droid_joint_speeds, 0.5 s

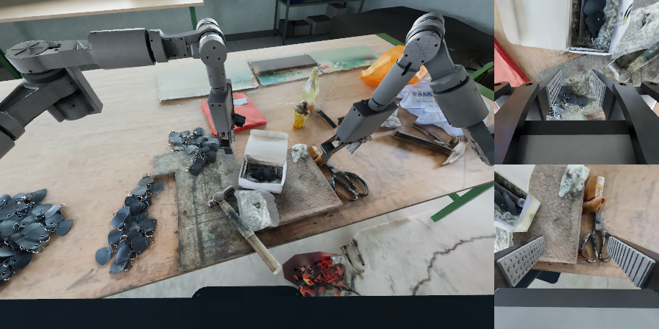R joints -45 64 78 -114 61 122 37, 482 -265 154, 16 7 -98, 38 -93 0, 81. L joints -7 85 -16 -68 -91 86 17, 537 52 146, 7 -6 -100, -99 10 -8, 42. Torso joints 51. Base. Head 0 50. Camera 61 0 621, 64 0 -77, -1 -100 0

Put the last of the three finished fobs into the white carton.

[0.00, 0.00, 0.00, 0.00, 0.00, 0.00, 0.00, 0.00, 0.02, -0.04, -0.02, 0.05, 0.00, 0.03, 0.17, 0.38, 0.000, 0.000, 0.000, 0.000, 0.00, 0.00]
